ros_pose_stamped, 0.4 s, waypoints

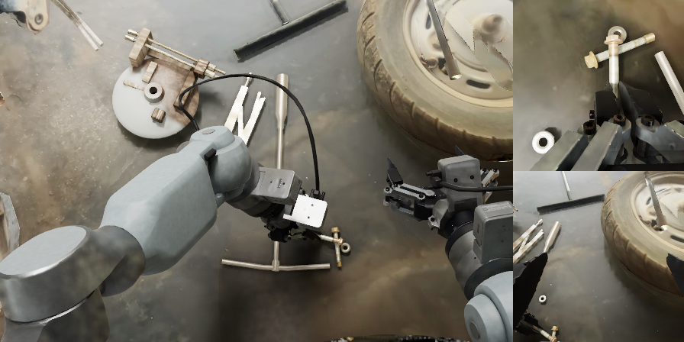R 423 -208 272, 80 13 -58, 14 -99 -3, 92. L 365 -83 12, -20 -53 -82, -94 34 1, 7. Camera 125 31 1234, 28 -1 -96, -4 -100 0
right_pose: {position: {x: 0.4227, y: -0.2078, z: 0.2718}, orientation: {x: -0.887, y: -0.059, z: -0.457, w: 0.045}}
right_gripper: {position: 0.0922}
left_pose: {position: {x: 0.3650, y: -0.0835, z: 0.0120}, orientation: {x: 0.548, y: -0.782, z: 0.167, w: 0.244}}
left_gripper: {position: 0.0071}

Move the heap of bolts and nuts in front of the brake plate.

left_pose: {position: {x: 0.3667, y: -0.0809, z: 0.0247}, orientation: {x: 0.549, y: -0.782, z: 0.168, w: 0.243}}
left_gripper: {position: 0.0000}
